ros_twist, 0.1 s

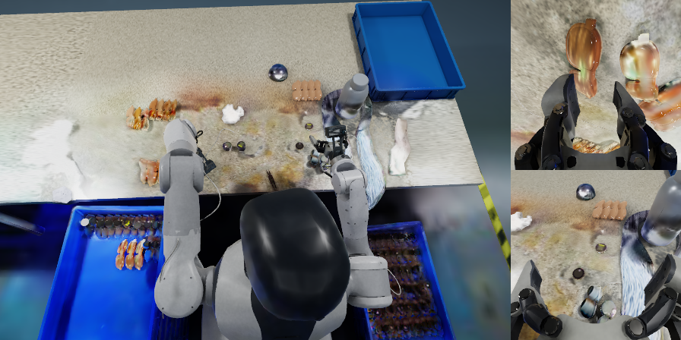R 555 -240 207, 96 15 -24, 15 -99 -3, 126. L 520 308 54, 0 0 -100, -64 76 0, 41. Camera -42 47 1202, 41 0 -91, -4 -100 -1

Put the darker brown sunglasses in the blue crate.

right_twist: {linear: {x: 0.000, y: 0.000, z: 0.000}, angular: {x: 0.00, y: 0.00, z: 0.00}}
right_gripper: {position: 0.126}
left_twist: {linear: {x: 0.022, y: -0.021, z: -0.003}, angular: {x: 0.00, y: -0.01, z: -0.12}}
left_gripper: {position: 0.042}
